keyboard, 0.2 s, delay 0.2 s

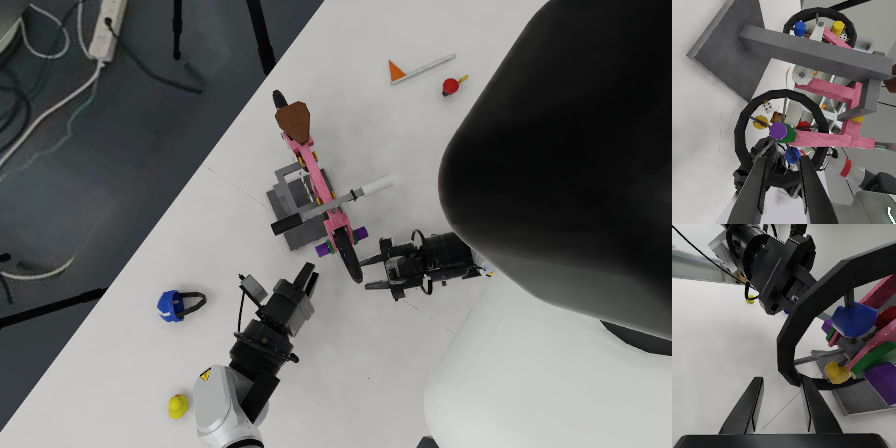R 64 860 40, -95 25 -19, -25 -21 95, 38. L -44 796 35, 41 27 87, -15 -92 35, 31. Camera 928, 0 99 16, 100 0 0

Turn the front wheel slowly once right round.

R> z47
